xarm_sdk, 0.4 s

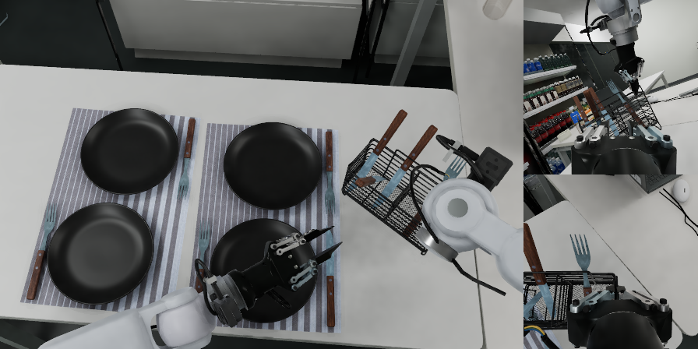R 550 -276 174, 35 -26 -90, -59 -81 0, 3. L 483 -60 180, 58 -81 -1, -73 -52 -43, 30. Camera 147 31 1102, 43 4 -90, 9 -100 0
right.set_servo_cartesian([549.5, -276.2, 174.2, 179.8, -25.7, -35.8])
right.set_gripper_position(29)
left.set_servo_cartesian([482.6, -60.4, 180.5, -91.4, -64.5, -142.9])
left.set_gripper_position(286)

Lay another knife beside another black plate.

right.set_servo_cartesian([549.5, -276.4, 173.9, 179.8, -25.7, -35.8])
right.set_gripper_position(0)
left.set_servo_cartesian([494.0, -58.9, 193.5, -54.9, -75.9, -170.2])
left.set_gripper_position(289)
